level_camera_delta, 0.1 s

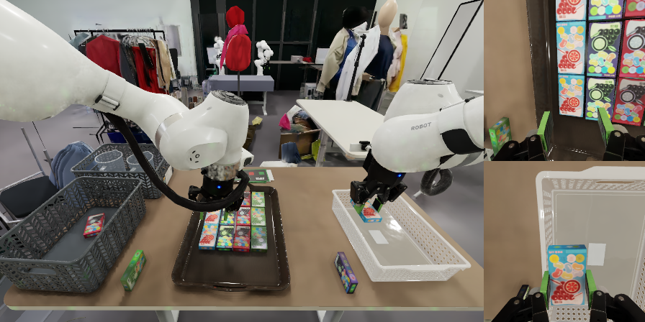R 353 418 453, -1 100 9, 100 0 5, 45. L -79 437 442, -16 98 11, 99 15 7, 57. Camera 532, 0 51 86, 100 0 0

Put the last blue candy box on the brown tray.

R470494492500502500499 L472490499500498499501
